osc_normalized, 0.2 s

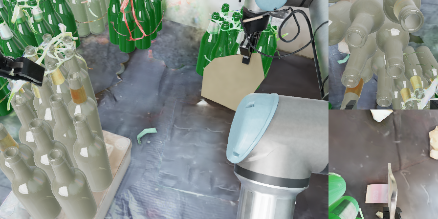R 768 -153 216, -11 -5 -99, -92 39 9, 7. L 374 341 426, 50 -1 -87, -1 100 -2, 87. Camera -4 1 850, 63 9 -77, 16 -99 2

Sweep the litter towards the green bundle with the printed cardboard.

[-0.081, 0.084, 0.174, 0.038, 0.048, -0.031, 1.00, 0.000, 0.000, 0.000, 0.000, 0.000, 0.000, -0.99]
